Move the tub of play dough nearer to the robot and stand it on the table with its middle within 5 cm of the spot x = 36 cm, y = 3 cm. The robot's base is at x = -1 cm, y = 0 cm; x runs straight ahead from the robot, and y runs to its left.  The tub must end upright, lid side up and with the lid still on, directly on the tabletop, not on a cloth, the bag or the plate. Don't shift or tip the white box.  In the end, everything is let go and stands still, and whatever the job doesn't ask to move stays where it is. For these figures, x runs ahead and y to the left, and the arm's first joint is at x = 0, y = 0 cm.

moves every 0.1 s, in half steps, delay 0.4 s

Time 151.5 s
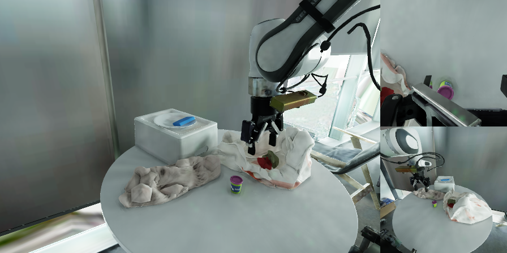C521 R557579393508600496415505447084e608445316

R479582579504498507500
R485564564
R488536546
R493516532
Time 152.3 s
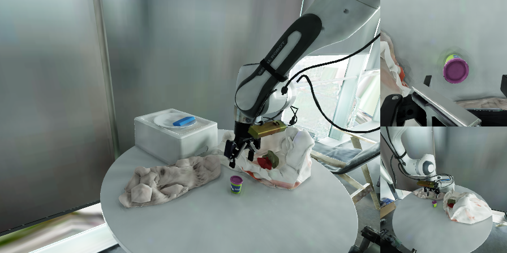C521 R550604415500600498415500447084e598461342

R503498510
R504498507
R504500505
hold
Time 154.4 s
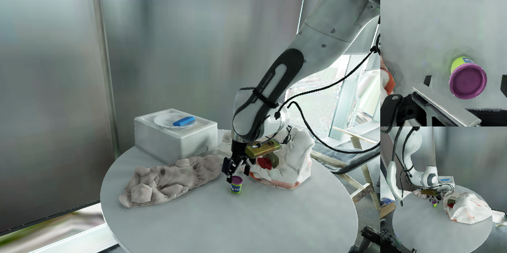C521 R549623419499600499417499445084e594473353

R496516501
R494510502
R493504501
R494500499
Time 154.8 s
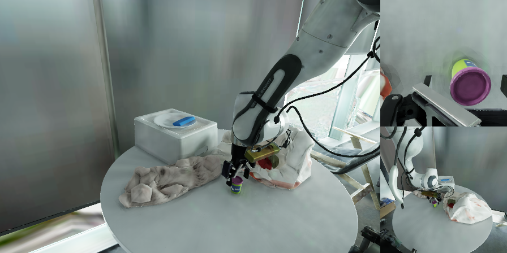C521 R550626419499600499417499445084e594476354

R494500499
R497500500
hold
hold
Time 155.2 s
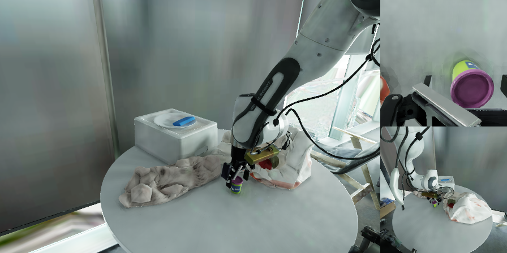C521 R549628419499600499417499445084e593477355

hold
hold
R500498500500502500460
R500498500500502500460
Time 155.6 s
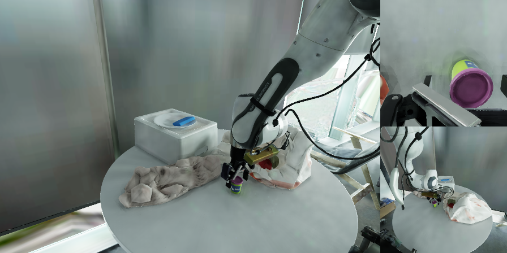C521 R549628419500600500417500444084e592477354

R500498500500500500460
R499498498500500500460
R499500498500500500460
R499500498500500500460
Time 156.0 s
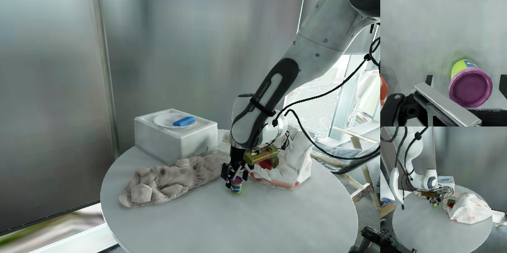C521 R549628419500600500416500445076e592477354

R502500499499500498460
R502500499499500498460
R500478497499500498460
R502456496
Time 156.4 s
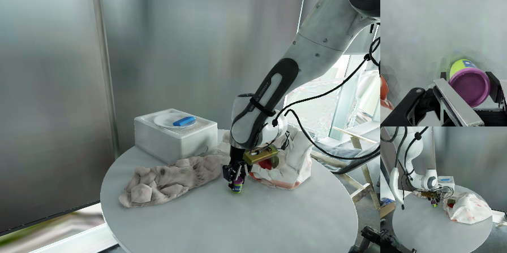C521 R549628419500600500416500445049e592477354

R514428473
R528406449
R544414418
R554428396
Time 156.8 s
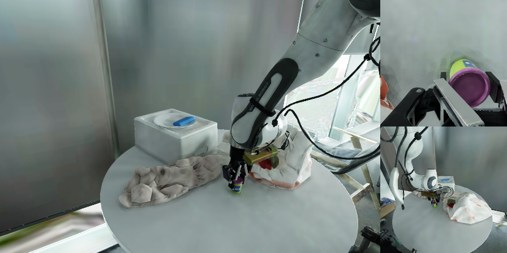C521 R549628419500600501416500445049e592476354

R560446384
R548462404
R545472406
R545478406
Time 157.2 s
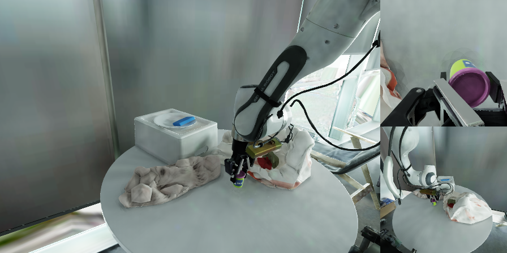C521 R551619416500600502416501445049e594470349

R548480401
R541480417
R542480416
R544480412
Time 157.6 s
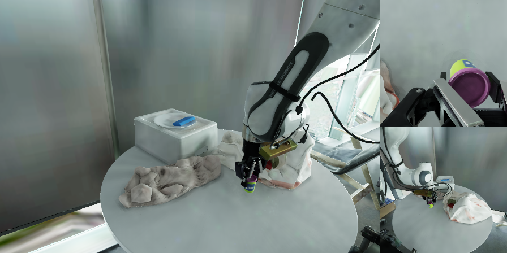C521 R557616404501600500416501445049e597462343

R549482405
R541482420
R542492422
R543502420
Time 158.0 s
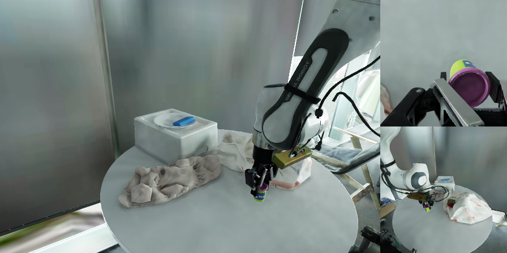C521 R563616393501600499416501445049e599458338

R545510419
R538508430
R528516446
R518520465
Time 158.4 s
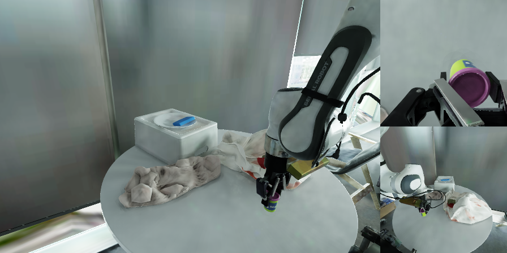C521 R568616382501600499416500446049e601455335

R513526474
R509530480
R507530484
R505522488
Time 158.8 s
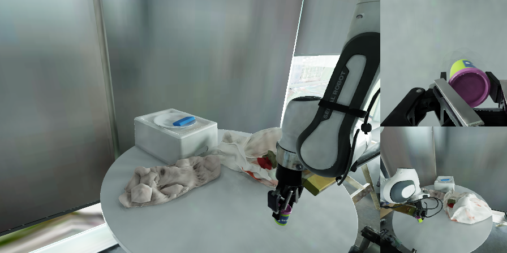C521 R573620373501600499416500446049e600454334

R504520492
R502518496
R500518497
R499520498
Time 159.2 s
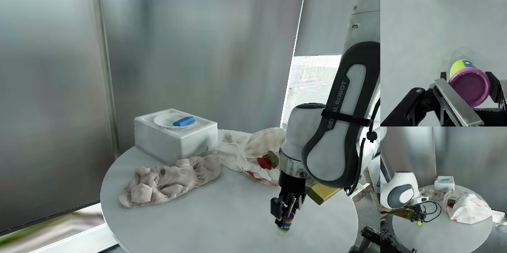C521 R574623370501600500416500446049e598456336

R497520500
R496516501
R497512503
R497506503
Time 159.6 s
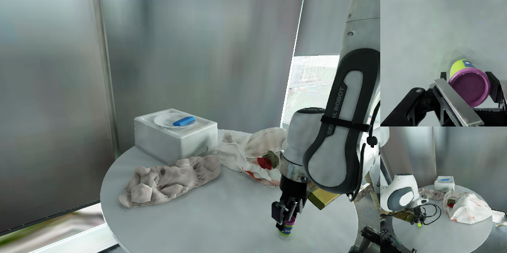C521 R575626369501600500416500446049e596458338

R498504501
hold
hold
R497502500501498502535
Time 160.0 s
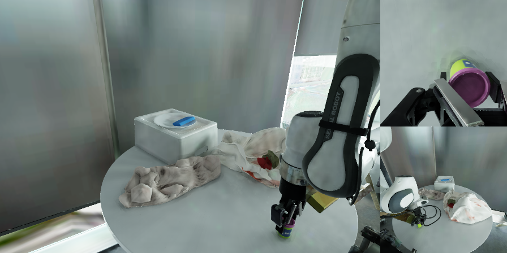C521 R575628369501600500416500446049e595460339

R498500501501498502535
R500500500500500500535
R502498499500500500527
R502492499500500500519
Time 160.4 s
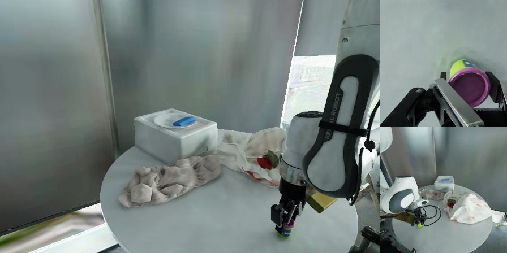C521 R575628369501600500416500445049e595460339

R502484499500500500509
R502458499
R502430499
R502390496
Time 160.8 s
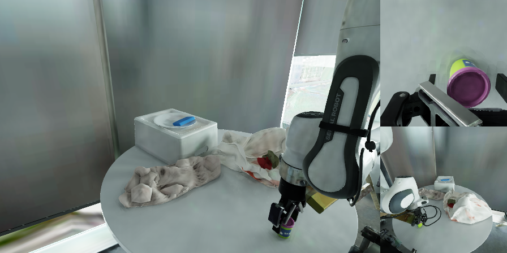C521 R575628370500600500416500445078e595460339

R507358489
R513346487
R521346485
R526388481
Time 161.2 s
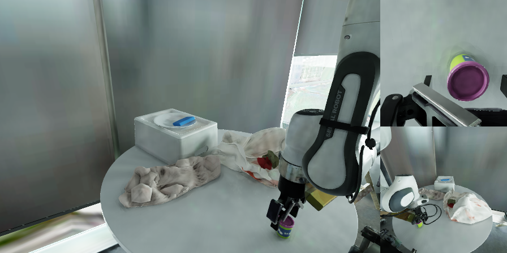C521 R574625371500600501417500445084e597458337

R525428480
R522464477
R519486479
R517494483
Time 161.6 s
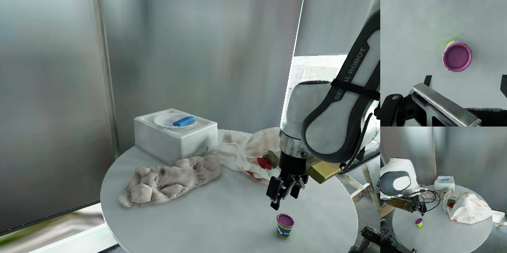C521 R572607372499600501416500446084e606447323

R515494487
R511492491
R506490495
R503492497
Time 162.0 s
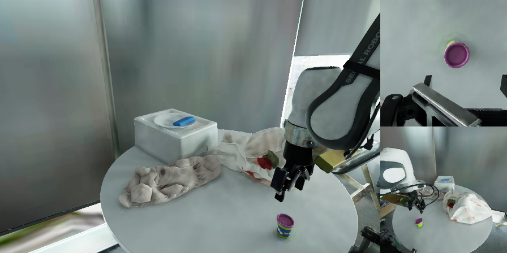C521 R573601371500600502416501446084e610443315

R502494499
hold
hold
hold
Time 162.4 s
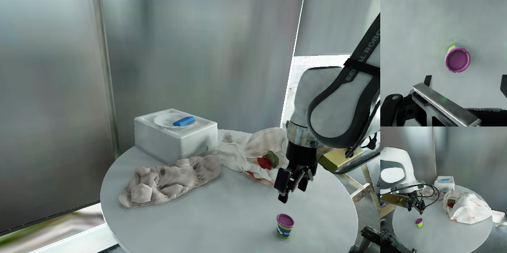C521 R575601369500600500416500445084e610443314

hold
hold
hold
hold
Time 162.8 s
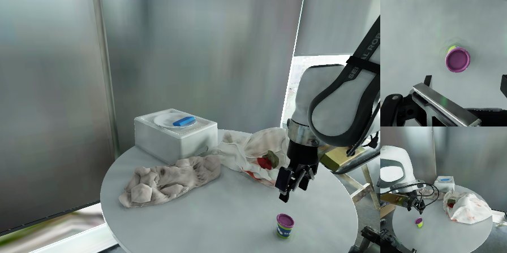C521 R575600369500600500417500445084e611443312

hold
hold
hold
hold
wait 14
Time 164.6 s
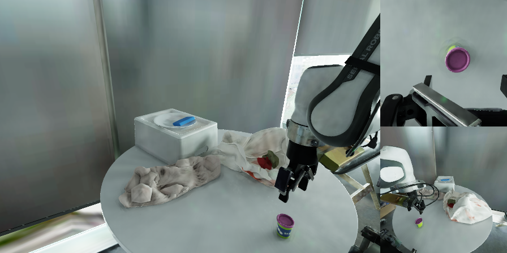C521 R575600369500600500417500445084e611443313

done
